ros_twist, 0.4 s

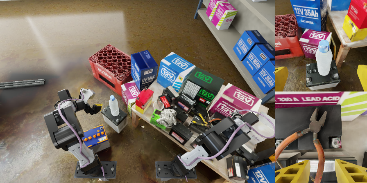R 223 -527 128, 40 -25 -88, -60 -80 -4, 33. L 368 248 176, 60 -66 -45, -73 -68 1, 94. Camera -123 14 989, 57 -2 -82, 0 -100 2

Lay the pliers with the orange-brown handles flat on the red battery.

right_twist: {linear: {x: 0.001, y: 0.000, z: -0.027}, angular: {x: 0.00, y: -0.01, z: 0.00}}
right_gripper: {position: 0.032}
left_twist: {linear: {x: 0.000, y: 0.000, z: 0.000}, angular: {x: 0.00, y: 0.00, z: 0.00}}
left_gripper: {position: 0.094}
